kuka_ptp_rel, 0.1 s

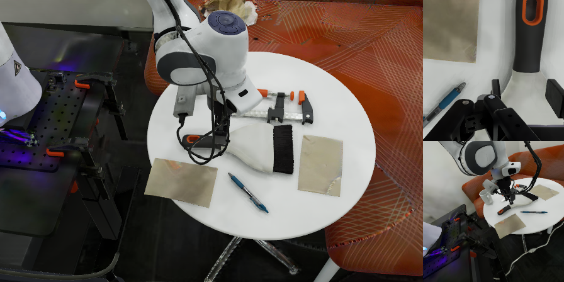R joints -11 34 8 -131 -19 164 12, 511 -3 76, 0 -2 -100, -1 100 -2, 52. Camera 557 -610 931, -7 56 -82, 99 12 0

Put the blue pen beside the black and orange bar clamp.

PTP_REL {A1 0.16, A2 0.43, A3 -0.76, A4 1.05, A5 1.63, A6 -0.44, A7 1.72}
GRIP(28.0)
